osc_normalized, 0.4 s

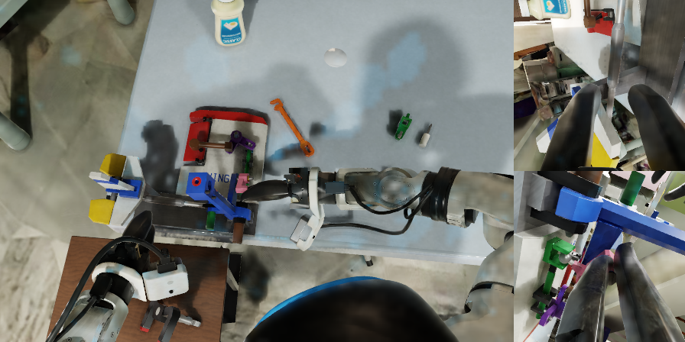R 295 -21 74, 38 88 -28, -21 37 90, 11. L 289 142 94, 76 -43 -48, -43 22 -88, 19. Camera 111 33 661, 33 -11 -94, -32 -95 0

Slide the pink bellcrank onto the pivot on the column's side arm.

[0.009, 0.011, -0.003, 0.000, 0.000, 0.000, 1.00, 0.000, 0.000, 0.000, 0.000, 0.000, 0.000, 0.49]
